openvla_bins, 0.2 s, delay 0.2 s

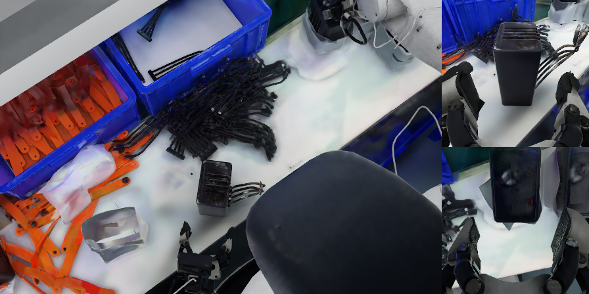R 289 -327 1248, -16 -17 97, 94 -34 10, 91. L -27 175 1160, 12 -95 28, 99 11 -4, 88. Camera 1298, 0 -28 -96

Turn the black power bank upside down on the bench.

124 124 141 128 128 128 196 128 128 128 128 128 128 191
